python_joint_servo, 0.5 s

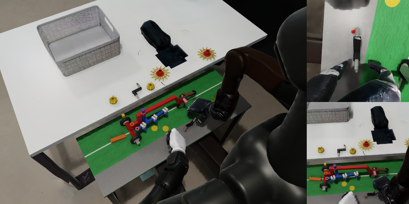R joints -83 -4 150 -6 84 23 -66, 367 -75 -87, -3 9 -100, 97 24 0, 37, tips 1 85 169, -1 138 184, -14 93 121, -32 100 124, -51 106 119. L joints -12 25 -60 -11 107 4 -32, 320 77 -122, 43 26 -87, 52 -86 0, 13, tips -3 104 162, -4 143 167, 12 111 112, 28 109 113, 48 110 110. Camera -14 345 882, 48 -26 -84, -47 -88 0
right.servo_j([-1.444, -0.075, 2.623, -0.101, 1.458, 0.395, -1.149])
right.gripper.move(0.037)
right.move_thumb(0.001, 0.085, 0.169)
right.move_index(-0.001, 0.138, 0.184)
right.move_middle(-0.014, 0.093, 0.121)
right.move_ring(-0.032, 0.100, 0.124)
right.move_little(-0.051, 0.106, 0.119)
left.servo_j([-0.216, 0.434, -1.047, -0.193, 1.873, 0.066, -0.561])
left.gripper.move(0.013)
left.move_thumb(-0.003, 0.104, 0.162)
left.move_index(-0.004, 0.143, 0.167)
left.move_middle(0.012, 0.111, 0.112)
left.move_ring(0.028, 0.109, 0.113)
left.move_little(0.048, 0.110, 0.110)

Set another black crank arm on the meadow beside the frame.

right.gripper.move(0.042)
left.servo_j([-0.210, 0.433, -1.046, -0.193, 1.879, 0.066, -0.560])
left.gripper.move(0.030)
left.move_thumb(-0.004, 0.100, 0.163)
left.move_index(-0.004, 0.147, 0.168)
